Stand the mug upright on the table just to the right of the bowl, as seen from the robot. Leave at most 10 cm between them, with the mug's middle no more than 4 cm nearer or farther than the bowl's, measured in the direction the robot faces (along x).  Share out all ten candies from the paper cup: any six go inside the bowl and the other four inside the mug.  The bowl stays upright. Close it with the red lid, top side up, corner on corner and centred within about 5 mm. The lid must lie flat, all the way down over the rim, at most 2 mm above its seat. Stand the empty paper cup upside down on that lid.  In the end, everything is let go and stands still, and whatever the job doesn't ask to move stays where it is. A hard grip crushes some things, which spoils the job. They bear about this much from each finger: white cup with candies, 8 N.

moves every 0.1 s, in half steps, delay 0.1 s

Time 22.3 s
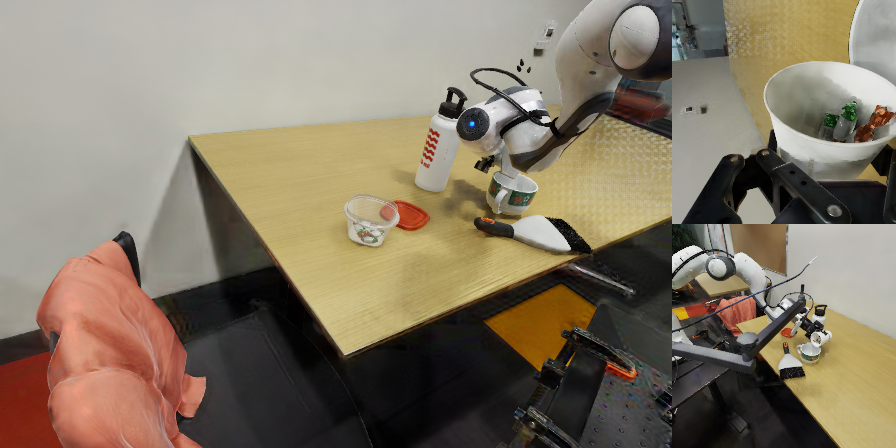C534 R634607521556542571469591471076e616509385

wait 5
R502494496511500505500
R503488492521500512500
R507484487530500517500
R512482479532502519500
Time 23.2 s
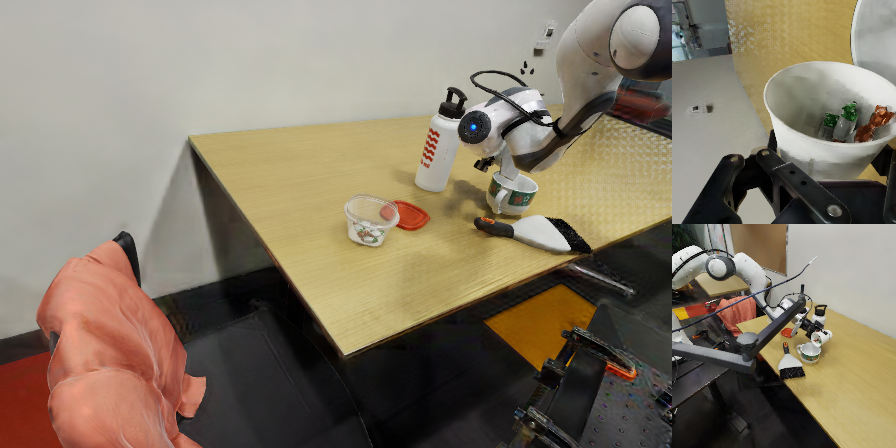C534 R634606522554538575465591479076e616509385

R511478475532502519500
R507474471530502517500
R507470471528502515500
R507470471528502513500
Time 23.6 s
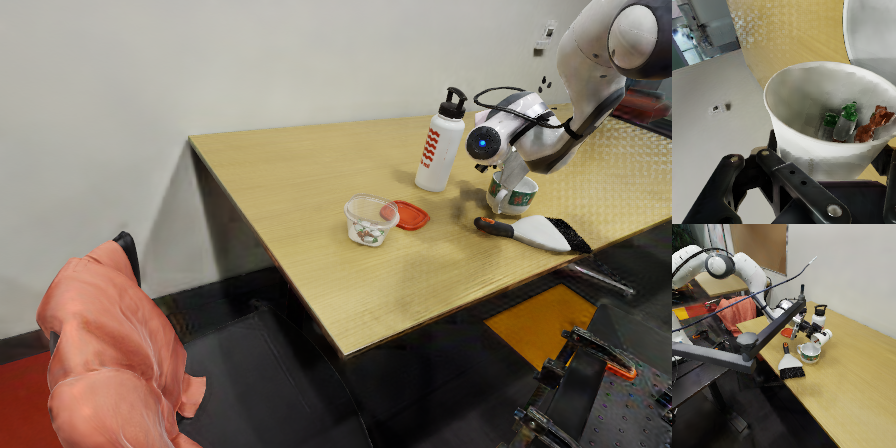C534 R636605520550531581456589493076e614507384

R509470471525502511500
R511472471525502511500
R511474471523504512500
R511474471523504512500
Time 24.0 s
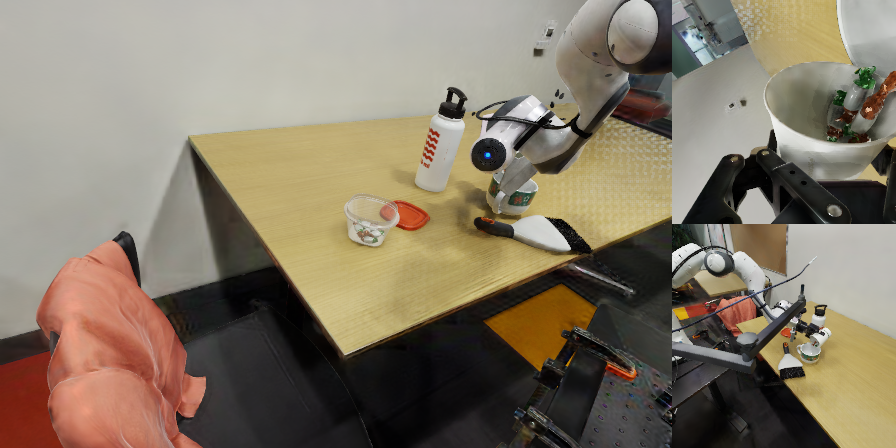C534 R636604519548525584449586504076e613506383

R511474473523502510500
R511474473521502508500
R509478475515502504500
R508482479508502501500
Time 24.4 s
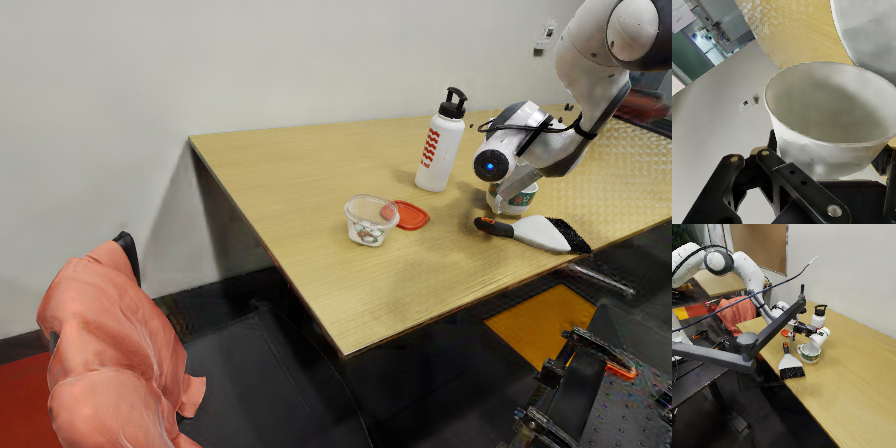C534 R637602517548519586445582513076e611505383

R506482481
R506482485
R506482485
R506484485
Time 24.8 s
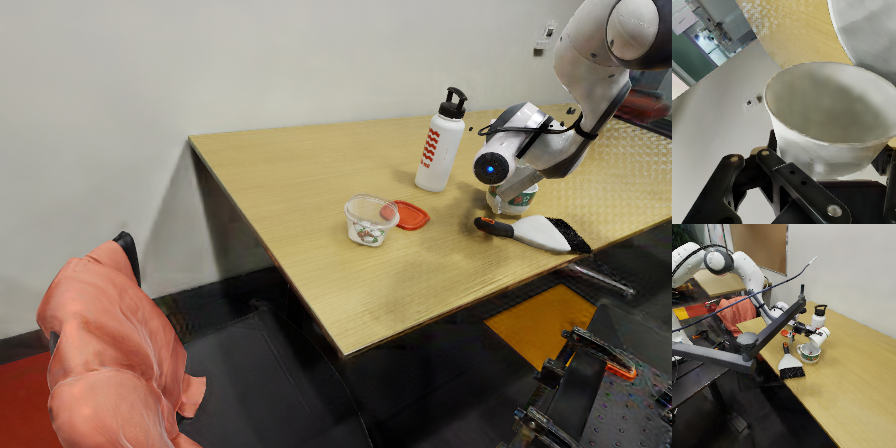C534 R637602517548518586444582514076e611504382

R504486485
R503492490
R501496494
hold
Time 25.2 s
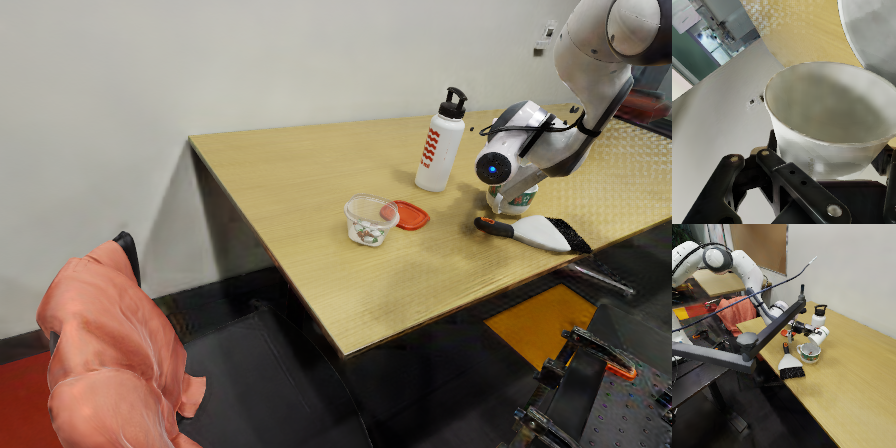C534 R638600515548517586445582515076e610503382

hold
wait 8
R493492491497506510500
R486482477492510519500
R470474449485520534500
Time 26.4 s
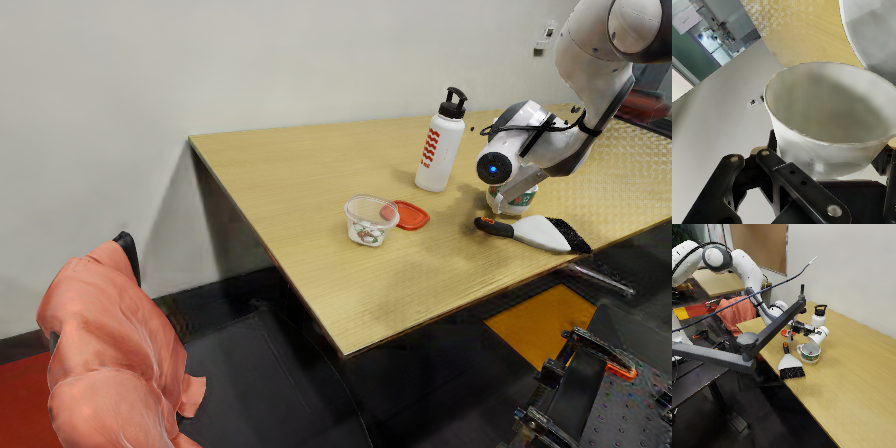C534 R638599514549517586444582515076e610501381

R457468420479526546500
R442470387471530551500
R434476366469530554500
R427484347468530556500
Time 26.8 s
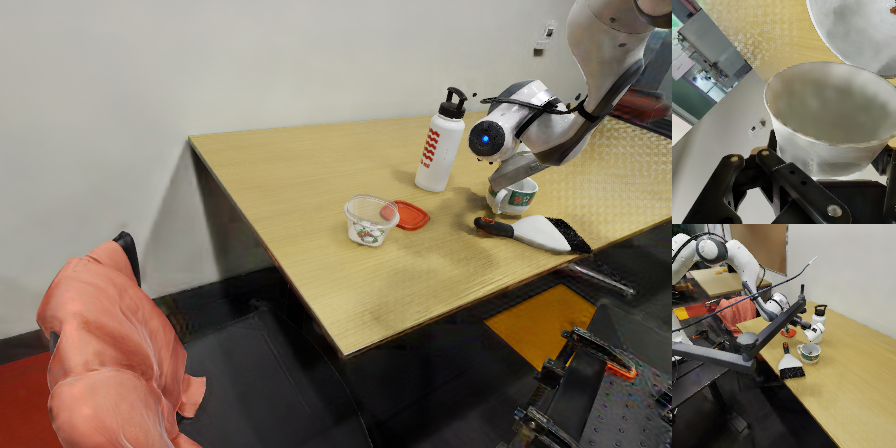C534 R631596505554536576428567520076e611490376

R424494337468530556500
R424498331468530556500
R424498331468528556500
R426498333470528556500
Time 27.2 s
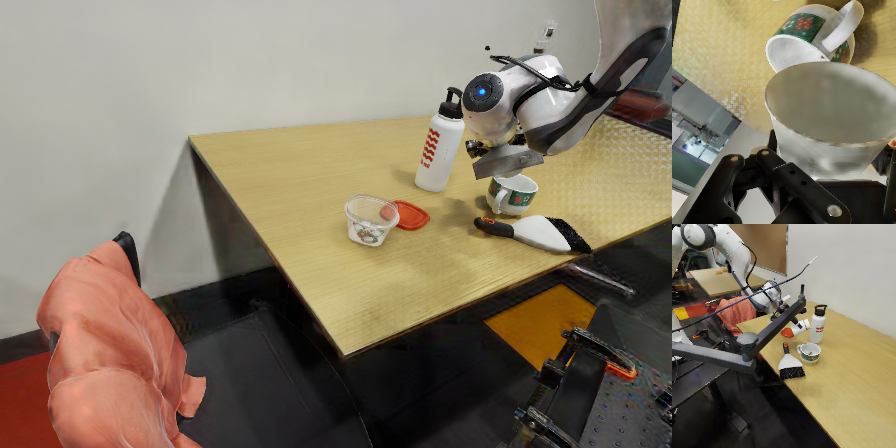C534 R618596483552560561416548526076e614476367

R428496337470528556500
R429494339470528556500
R429492341472528557500
R427496345474528557500
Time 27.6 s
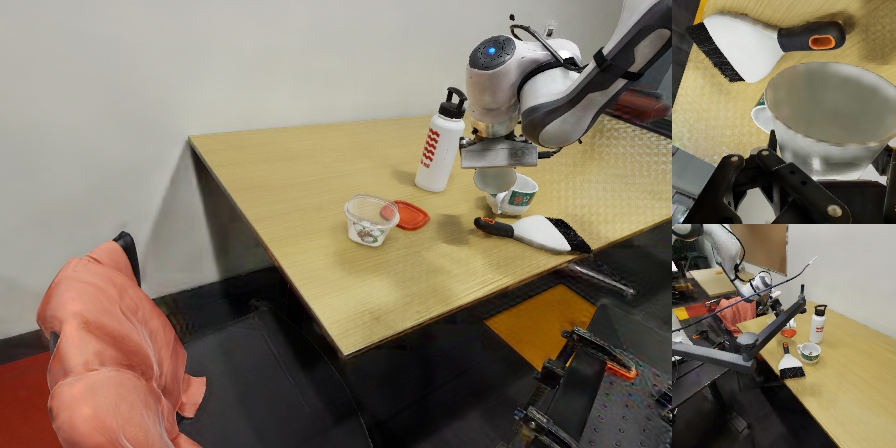C534 R607597461542580544410527535076e618466358

R427502347474528557500
R433528356475524553500
R438554368479522548500
R455590400484518538500
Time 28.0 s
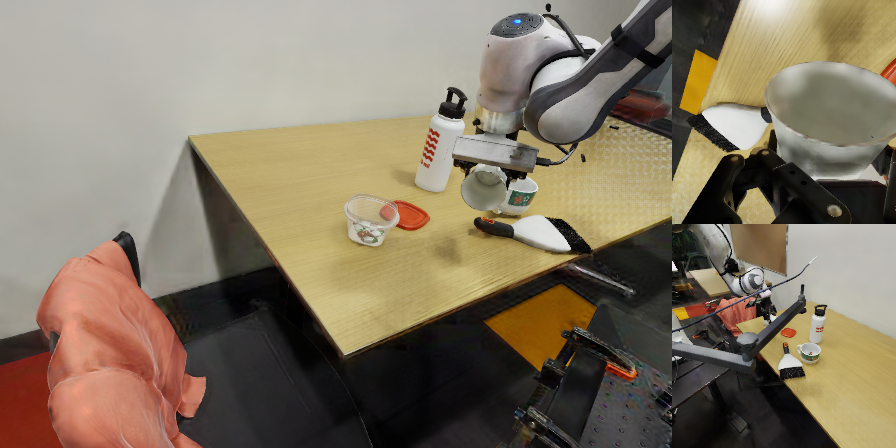C534 R597600443526592530411511545076e621460352

R466618427487516530500
R478636460492512521500
R485648488497508514500
R490630505501504508500
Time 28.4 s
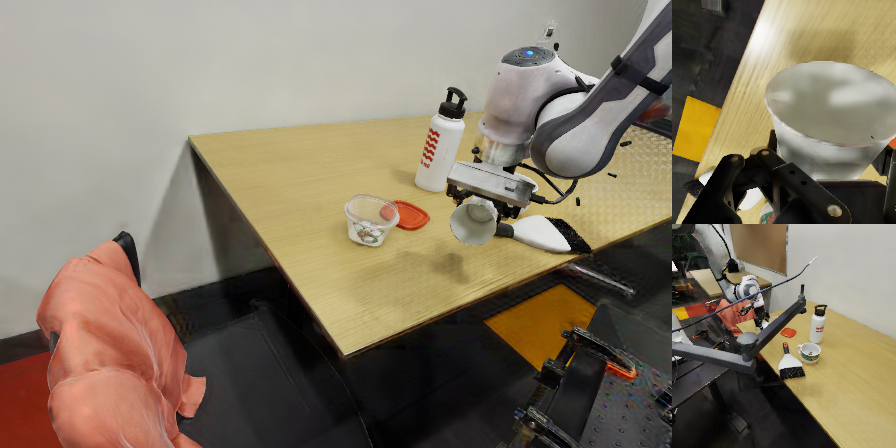C534 R593618429515596522414502551076e619465357

R488606517
R483574526
R483550528
R485536528
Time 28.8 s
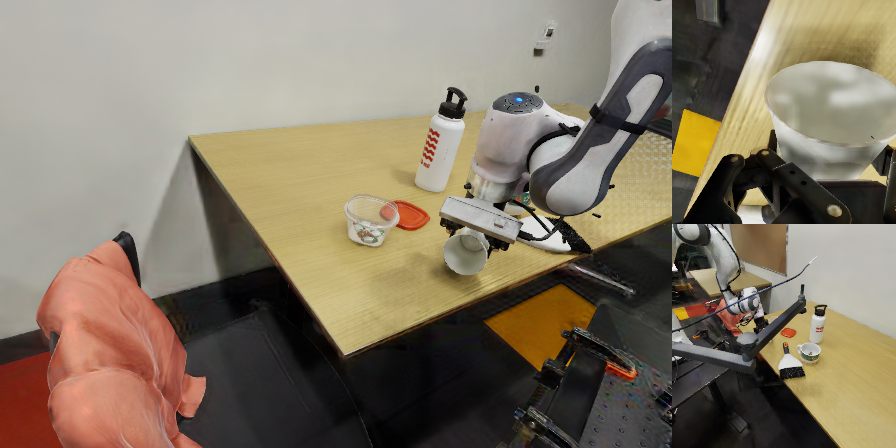C534 R593631428515597521414502551076e613473365

R487530526
R488522521
R490514519
R490508519
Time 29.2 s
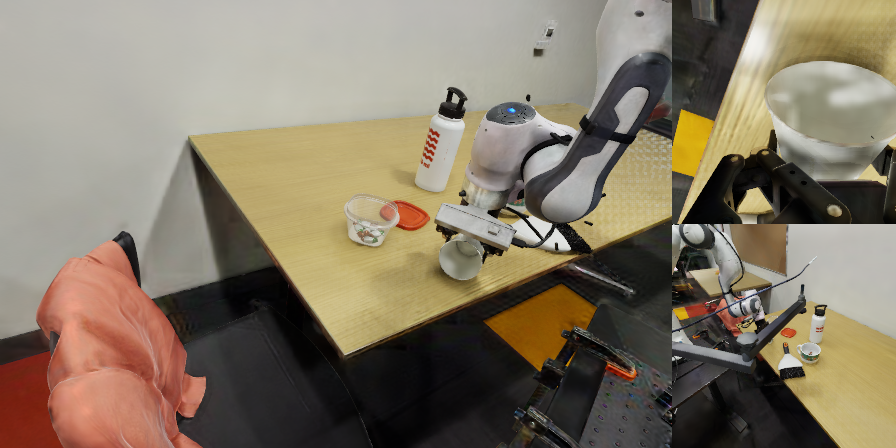C534 R593634429515597521414502551076e611476367

R490504517
R490504517
R490504515
R491504513
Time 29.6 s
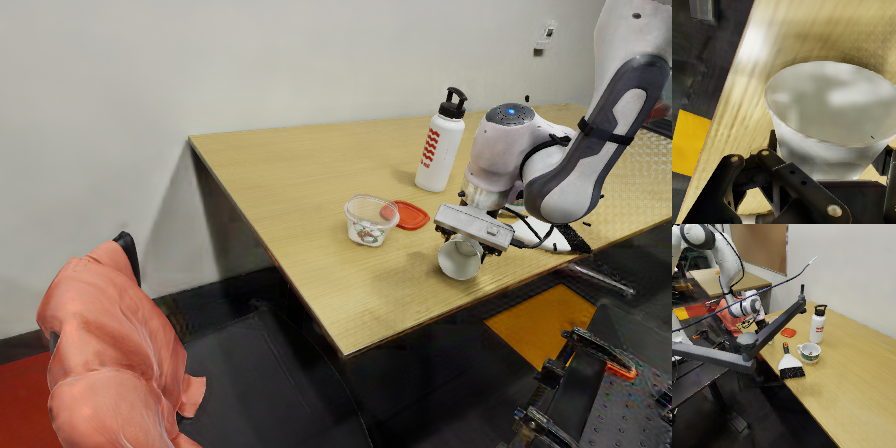C534 R592634430514597522414501551076e611477367

R495504509
R496504504
hold
hold
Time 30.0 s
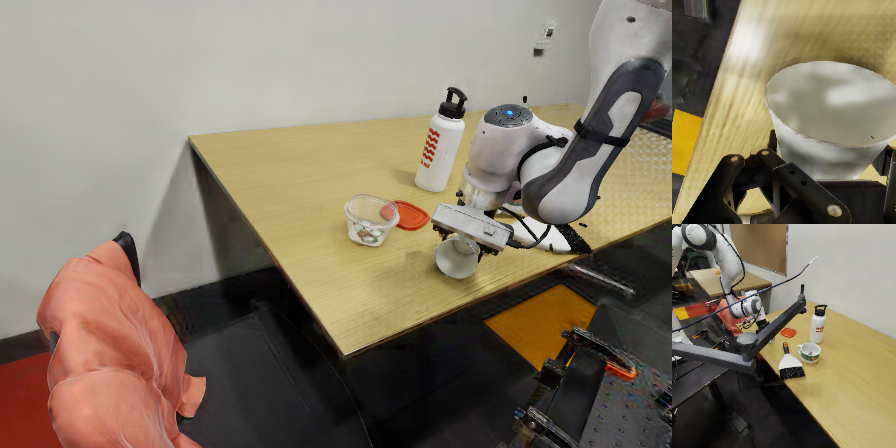C534 R591635431513596523414500551076e610478368

hold
hold
R502500500498500500512
R502500500498500500512
R502500500498500500510
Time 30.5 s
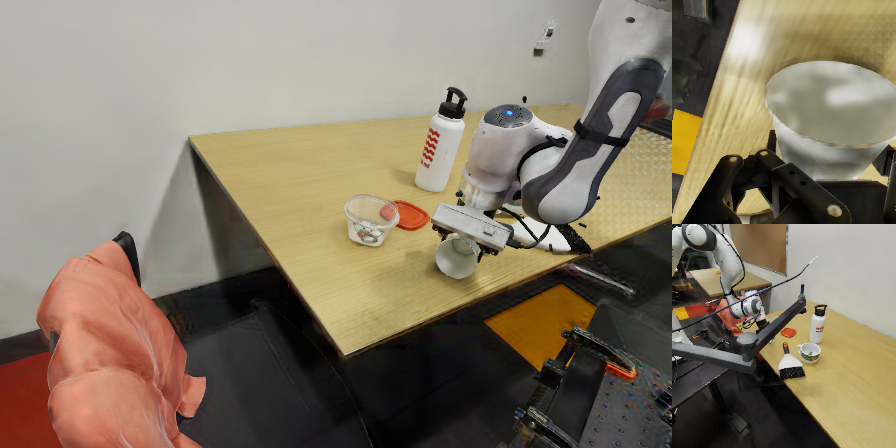C534 R591635431513596523414500551087e610478368

hold
hold
hold
hold
